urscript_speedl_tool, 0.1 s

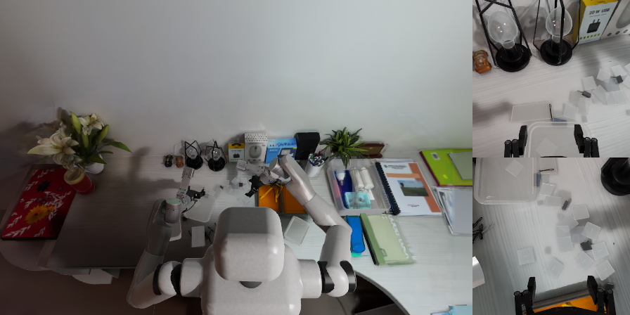R 63 1109 599, -46 87 14, 26 -2 97, 70. L -199 1106 584, 19 68 71, 97 -1 -24, 65. Camera 1234, 0 82 57, 100 0 0

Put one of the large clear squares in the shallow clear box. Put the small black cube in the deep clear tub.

speedl(in_tool([-0.005, -0.001, 0.009, 0.10, -0.29, -0.28]), a=5) # right
rq_move(24) # right
speedl(in_tool([-0.044, -0.023, -0.039, -0.10, -0.31, 0.22]), a=5) # left
rq_move(36) # left
